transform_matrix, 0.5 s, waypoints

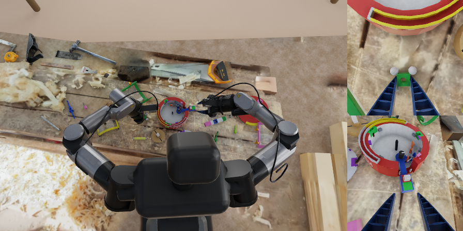R 414 -144 52, 14 71 -68, 98 -3 17, 40. L 383 182 16, 3 -26 -97, -99 -13 0, 22. Camera -14 33 1271, 30 -2 -95, -5 -100 1
right matrix: -0.104 0.984 0.142 0.414 0.699 -0.029 0.715 -0.144 0.708 0.174 -0.685 0.052; gripper: 0.040
left matrix: 0.125 -0.992 0.033 0.383 -0.958 -0.129 -0.256 0.182 0.258 0.001 -0.966 0.016; gripper: 0.022

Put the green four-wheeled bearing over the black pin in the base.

right matrix: -0.105 0.984 0.140 0.413 0.699 -0.027 0.715 -0.144 0.708 0.173 -0.685 0.052
left matrix: 0.124 -0.992 0.032 0.384 -0.958 -0.128 -0.257 0.182 0.259 0.001 -0.966 0.031; gripper: 0.000
